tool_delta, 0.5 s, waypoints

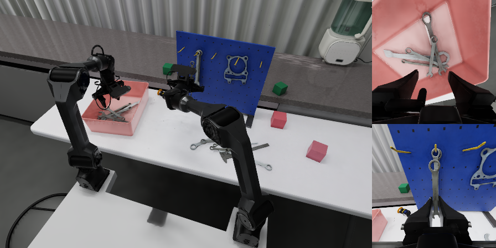R 21 536 798, 33 24 91, 94 0 -34, 11. L -359 651 788, -13 99 5, -64 -5 -77, 70. Camera 765, 0 72 70, 100 0 0

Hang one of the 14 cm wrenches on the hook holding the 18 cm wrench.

R526501496500508501489 L500499499499500500500
